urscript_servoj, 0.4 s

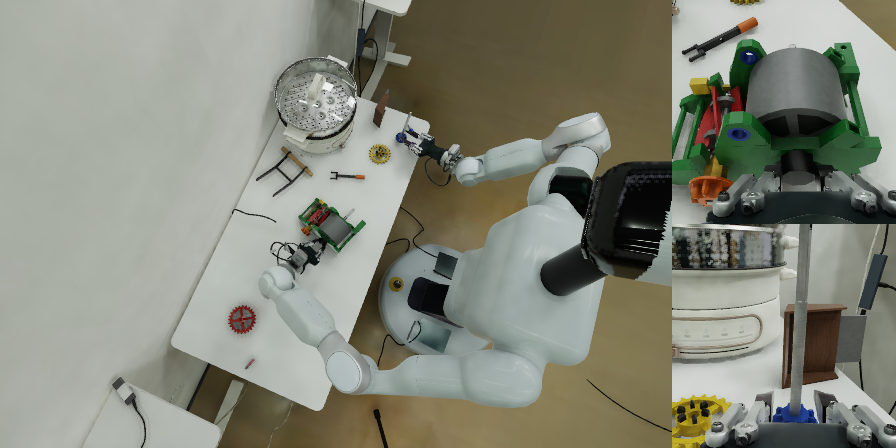R joints -96 34 11 96 52 32 34, 387 -503 61, 91 -32 -27, -33 -94 1, 37. L joints -1 -67 56 -44 -27 -17 69, 527 15 51, -22 -67 -71, -93 37 -7, 28. Camera 390 213 1336, 9 -21 -97, -93 -37 0
servoj([-1.6724, 0.5882, 0.1976, 1.6740, 0.9099, 0.5575, 0.5964]) # right
rq_move(151) # right
servoj([-0.0109, -1.1740, 0.9734, -0.7711, -0.4795, -0.2925, 1.2060]) # left
rq_move(176) # left

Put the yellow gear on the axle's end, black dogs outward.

servoj([-1.6493, 0.6244, 0.2292, 1.6479, 0.9054, 0.5193, 0.5592]) # right
rq_move(150) # right
rq_move(255) # left
